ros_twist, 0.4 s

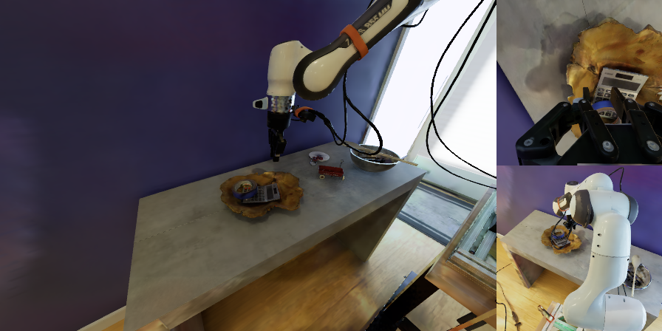R 552 393 148, 0 4 -100, -92 38 1, 35. Camera 135 744 445, 74 -42 -53, -51 -86 -3

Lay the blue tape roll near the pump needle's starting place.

twist: {linear: {x: 0.053, y: 0.196, z: -0.005}, angular: {x: -0.01, y: 0.00, z: 0.42}}
gripper: {position: 0.035}
